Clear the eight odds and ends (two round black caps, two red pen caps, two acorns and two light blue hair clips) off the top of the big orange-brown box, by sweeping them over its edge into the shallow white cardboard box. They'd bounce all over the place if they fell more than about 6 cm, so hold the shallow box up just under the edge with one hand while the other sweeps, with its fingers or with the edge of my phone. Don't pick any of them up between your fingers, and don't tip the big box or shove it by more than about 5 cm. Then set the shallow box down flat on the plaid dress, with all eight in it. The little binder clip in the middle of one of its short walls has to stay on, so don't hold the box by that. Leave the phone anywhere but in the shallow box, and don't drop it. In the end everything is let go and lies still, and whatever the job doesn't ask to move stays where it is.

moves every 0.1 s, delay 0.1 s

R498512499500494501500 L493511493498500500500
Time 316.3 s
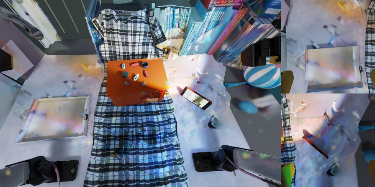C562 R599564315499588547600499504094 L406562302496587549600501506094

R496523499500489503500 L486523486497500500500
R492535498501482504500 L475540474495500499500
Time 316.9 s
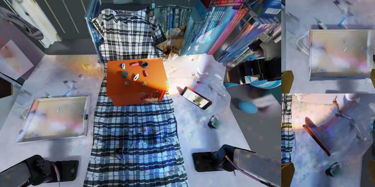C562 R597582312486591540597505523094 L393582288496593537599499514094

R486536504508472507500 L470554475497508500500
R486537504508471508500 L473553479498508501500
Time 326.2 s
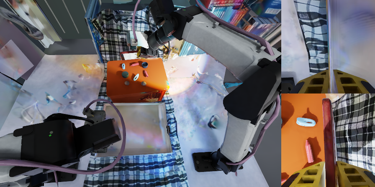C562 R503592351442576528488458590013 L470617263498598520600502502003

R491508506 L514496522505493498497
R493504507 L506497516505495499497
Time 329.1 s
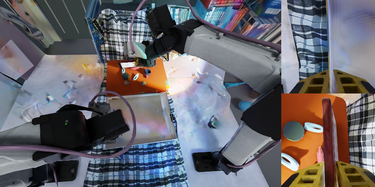C562 R502595338441576527489459590013 L475616269498597524600500509003

R509499445490500499490
R510499445490501498490
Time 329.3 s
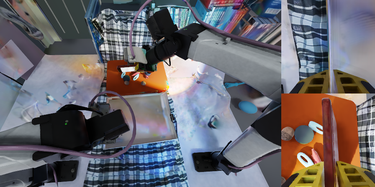C562 R502595332441577526488461591013 L474616269498597524600500509003

R510499445491501498490
R510499445491501498490
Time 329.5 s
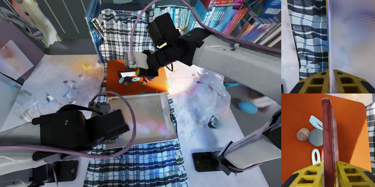C562 R503595325441577523488463592013 L474616269498597524600500509003

R511499446491501498490
R511499447491501498490
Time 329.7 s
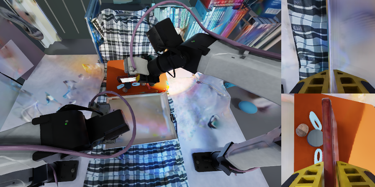C562 R503595317441578521488465593013 L474616269498597524600500509003

R512499450492501498490
R512499453492502498490
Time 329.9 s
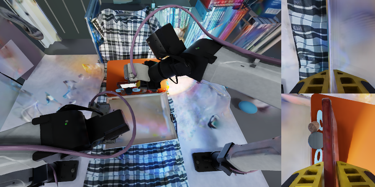C562 R504594310442579519487468594013 L474616269498597524600500509003

R511499467494502499490
R509499480495502499490
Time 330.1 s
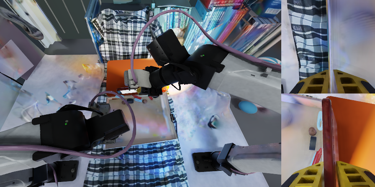C562 R505595302442580516487472595013 L475616269498597524600500509003

R508496492498502500490
R505491497
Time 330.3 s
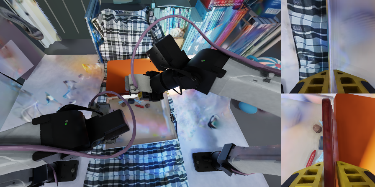C562 R506596301444581514487474596013 L475616269498597524600500509003

R504490497
R504490497
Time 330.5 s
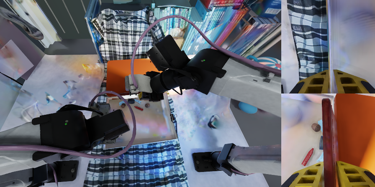C562 R506597301444582514487475596013 L475616269498597524600500509003

R504490498
R503492499
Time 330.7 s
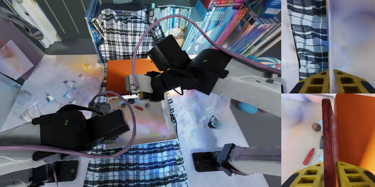C562 R506596300443581515488474596013 L475616269498597524600500509003

R501497500
R501501500
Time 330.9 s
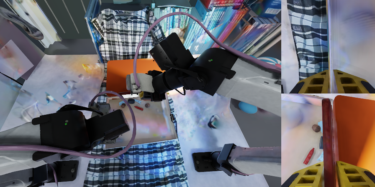C562 R507594300442580515488473596013 L475616269498597524600500509003

R501502501
hold
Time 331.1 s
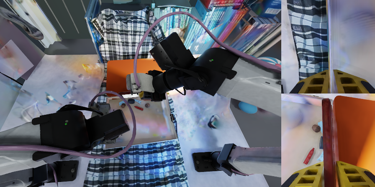C562 R507594300442580515488473596013 L475616269498597524600500509003

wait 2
R499490500498501499490
R499479500496502500490
R498471509492505500490
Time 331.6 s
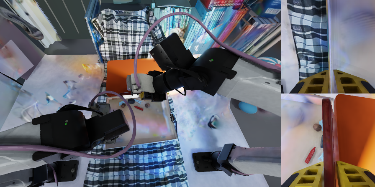C562 R508592299444581514489475596013 L475616269498597524600500509003

R495469518489508501490
R494486528483511501490
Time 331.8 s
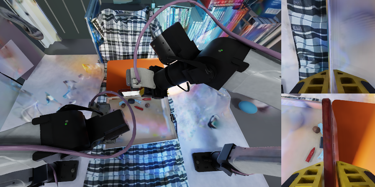C562 R506585302442580515492476597013 L475616269498597524600500509003

R496503531478513500490
R496513532474513499490
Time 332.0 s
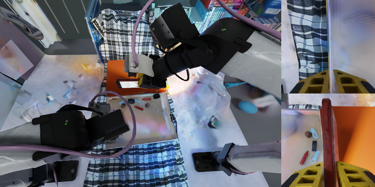C562 R506583309443581514500483599013 L475616269498597524600500509003

R494513532474513500490
R492509530475512502490
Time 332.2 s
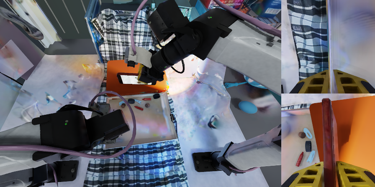C562 R505586314445583510506492599013 L475616269498597524600500509003

R493506526476511503490
R495504513482507503490
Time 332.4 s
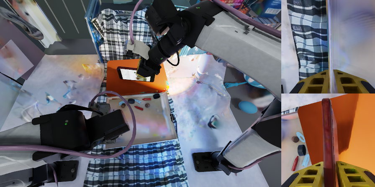C562 R504587322445584505515503599013 L475616269498597524600500509003

R497503500487503502490
R498503491490500501490
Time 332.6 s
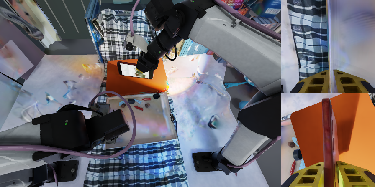C562 R504587325445584504519508598013 L475616269498597524600500509003

R496501492493499502490
R495500495495498503490
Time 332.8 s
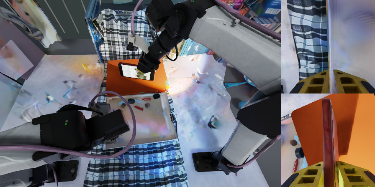C562 R505588324446584502520511597013 L475616269498597524600500509003

R494500496496498503490
R495501498496499502490
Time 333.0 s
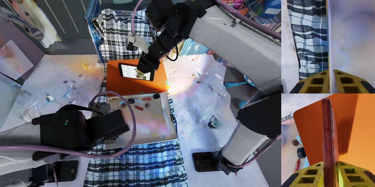C562 R505587323445584500519512597013 L475616269498597524600500509003

R497501499
R499502499
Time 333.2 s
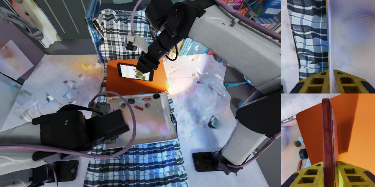C562 R504587323444583499519514597013 L475616269498597524600500509003

R500502499
hold
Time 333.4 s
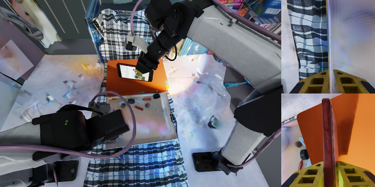C562 R503588323444583498518515597013 L475616269498597524600500509003

hold
hold
